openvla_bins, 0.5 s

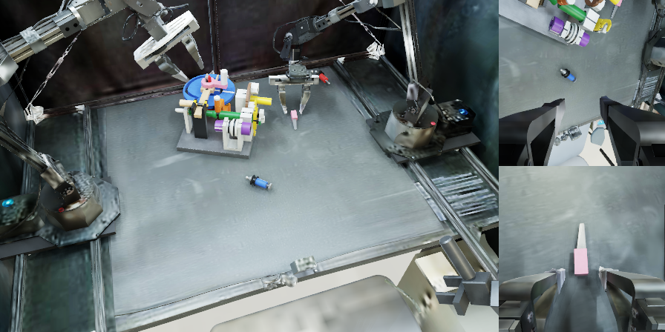R 138 -176 1299, 1 96 26, -100 2 -3, 40. L -127 -212 929, 50 52 69, 82 -54 -19, 34. Camera 864, 0 -67 -74

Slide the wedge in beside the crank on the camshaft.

128 127 128 128 128 128 168 143 121 141 92 98 76 142
